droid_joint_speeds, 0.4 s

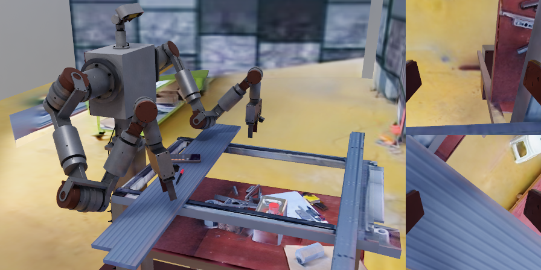R joints 140 -55 -98 -116 56 138 -8, 392 -420 305, 25 2 -97, 63 -76 15, 84. L joints -123 -106 88 -105 20 138 8, 468 413 243, -1 -2 -100, 0 -100 2, 84. Camera 948 -1614 985, -32 88 -34, 94 34 0

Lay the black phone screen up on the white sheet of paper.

[0.00, 0.00, 0.00, 0.00, 0.00, 0.00, 0.00, 0.00, -0.01, -0.02, 0.15, 0.01, -0.16, 0.00, -0.32, 0.00]
